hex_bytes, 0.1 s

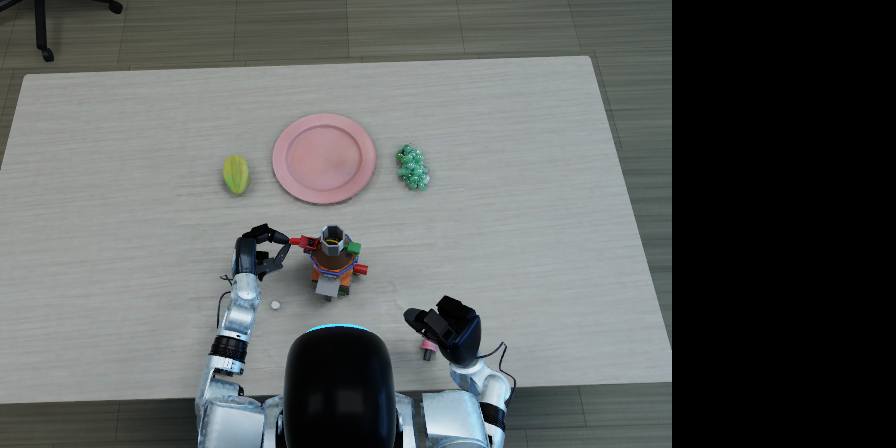R 115 875 192, -94 16 28, -14 -99 9, 24, tips -52 67 119, -49 97 126, -62 41 42. L -113 968 356, 85 36 38, -39 -3 92, 0, tips 4 86 127, 3 88 124, 45 43 58. Camera 1082, -1 92 38, 100 1 0

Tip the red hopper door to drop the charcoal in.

8008008007FB7FC80BAE28008008008008008008008008007E97CD83E800800800FFF800800800800800800800800800
